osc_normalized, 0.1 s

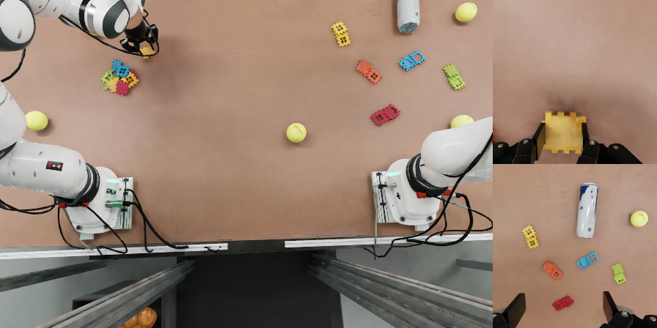R 558 -559 479, -4 0 -100, -2 -100 1, 89. L 518 383 27, 0 1 -100, 49 -87 -1, 44. Camera -168 23 1052, 22 -1 -97, -3 -100 0

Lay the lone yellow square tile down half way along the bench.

[0.000, 0.000, 0.000, 0.000, 0.000, 0.000, -0.99, -0.028, -0.114, 0.053, 0.000, 0.000, 0.000, 0.92]
